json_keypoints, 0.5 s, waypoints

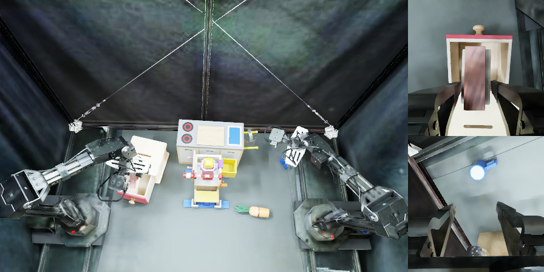R 268 -343 145, 25 7 -96, -91 37 -21, 56. L 148 261 161, -15 1 -99, 20 98 -2, 37. Camera -214 14 1245, 44 -1 -90, 2 -100 2
{"right": {"points": [238.0, -351.2, 260.4, 302.5, -356.5, 152.5, 234.1, -328.8, 136.6]}, "left": {"points": [166.1, 259.6, 279.3, 153.8, 288.6, 160.1, 142.3, 233.2, 161.2]}}

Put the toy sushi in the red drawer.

{"right": {"points": [245.2, -390.1, 220.7, 294.9, -394.4, 105.1, 238.7, -342.9, 104.1]}, "left": {"points": [166.4, 259.0, 272.1, 148.3, 272.5, 153.8, 144.1, 252.9, 153.9]}}
